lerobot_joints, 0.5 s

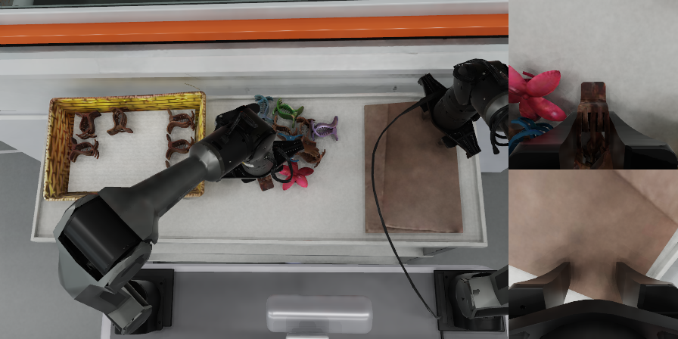R joints 5 103 -57 2 48 67, 310 -270 -60, 4 2 -100, 90 44 4, 51. L joints -44 105 -66 -1 56 -61, 234 64 -41, 1 -1 -100, -30 95 -1, 25. Camera 3 0 846, 25 8 -96, -2 -100 -9
{"right_j1.pos": 5.0, "right_j2.pos": 103.0, "right_j3.pos": -57.2, "right_j4.pos": 1.8, "right_j5.pos": 48.4, "right_j6.pos": 66.8, "right_grip.pos": 59, "left_j1.pos": -43.8, "left_j2.pos": 104.7, "left_j3.pos": -65.9, "left_j4.pos": -0.9, "left_j5.pos": 56.3, "left_j6.pos": -61.3, "left_grip.pos": 29}

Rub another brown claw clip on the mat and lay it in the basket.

{"right_j1.pos": 4.9, "right_j2.pos": 102.7, "right_j3.pos": -56.6, "right_j4.pos": 1.3, "right_j5.pos": 50.2, "right_j6.pos": 66.1, "right_grip.pos": 58, "left_j1.pos": -43.9, "left_j2.pos": 96.3, "left_j3.pos": -67.6, "left_j4.pos": -0.6, "left_j5.pos": 60.5, "left_j6.pos": -61.8, "left_grip.pos": 0}
